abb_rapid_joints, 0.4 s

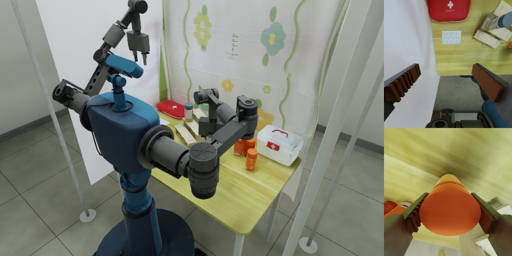R joints 4 89 -66 -87 -92 40, 404 -137 94, 0 0 -100, -42 91 0, 49. L joints -43 88 -13 -99 132 -13, 415 376 417, 1 1 -100, -2 -100 -1, 68. Camera -492 -752 940, 63 53 -56, 64 -77 0
T_ROB_R: MoveAbsJ [3.5,88.6,-65.9,-87.0,-91.5,39.9], vmax, fine, tool0;
T_ROB_R: g_MoveTo 49.3;
T_ROB_L: MoveAbsJ [-42.9,87.9,-13.0,-99.1,131.7,-12.9], vmax, fine, tool0;
T_ROB_L: g_MoveTo 68.0;

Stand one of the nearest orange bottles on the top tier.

T_ROB_R: MoveAbsJ [3.5,88.6,-65.9,-87.1,-91.5,39.9], vmax, fine, tool0;
T_ROB_R: g_MoveTo 67.9;
T_ROB_L: MoveAbsJ [-42.3,86.8,-16.6,-100.7,131.2,-15.2], vmax, fine, tool0;
T_ROB_L: g_MoveTo 28.8;
